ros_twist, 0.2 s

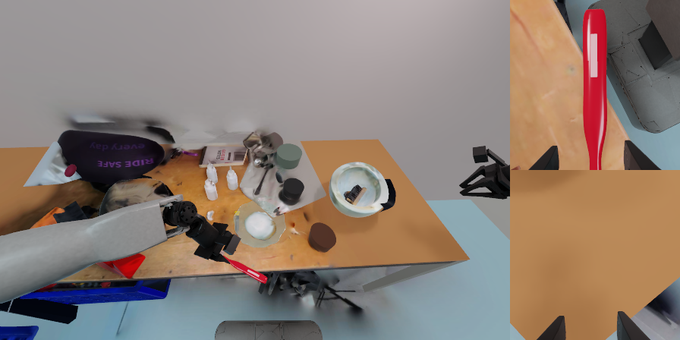R 470 -576 211, 23 30 -93, 79 -62 -1, 28. L 326 139 76, -23 -52 -82, -91 42 -1, 37. Base. Head 0 48. Camera 157 58 657, 66 0 -75, 0 -100 0

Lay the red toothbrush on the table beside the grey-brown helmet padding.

right_twist: {linear: {x: 0.000, y: 0.000, z: 0.000}, angular: {x: 0.00, y: 0.00, z: 0.00}}
right_gripper: {position: 0.029}
left_twist: {linear: {x: 0.001, y: -0.019, z: -0.037}, angular: {x: 0.02, y: -0.06, z: -0.04}}
left_gripper: {position: 0.036}
cmd_vel: {linear: {x: 0.000, y: 0.000}, angular: {z: 0.00}}
head: {pan: 0.00, tilt: 0.00}
